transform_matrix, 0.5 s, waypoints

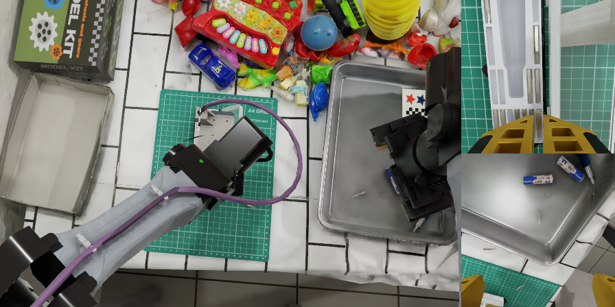R 286 -238 179, -1 0 -100, -90 -44 1, 78. L 292 34 40, 28 4 -96, 4 -100 -3, 2. Camera 143 -13 849, 21 2 -98, 10 -99 0
right matrix: 0.438 -0.899 -0.012 0.286 -0.899 -0.438 0.004 -0.238 -0.008 0.009 -1.000 0.179; gripper: 0.078
left matrix: 0.958 0.037 0.285 0.292 0.028 -0.999 0.036 0.034 0.286 -0.026 -0.958 0.040; gripper: 0.002

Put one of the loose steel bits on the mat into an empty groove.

right matrix: 0.440 -0.898 -0.010 0.286 -0.898 -0.440 0.005 -0.237 -0.008 0.007 -1.000 0.179
left matrix: 0.965 0.029 0.259 0.286 0.016 -0.999 0.051 0.033 0.261 -0.045 -0.964 0.035; gripper: 0.000
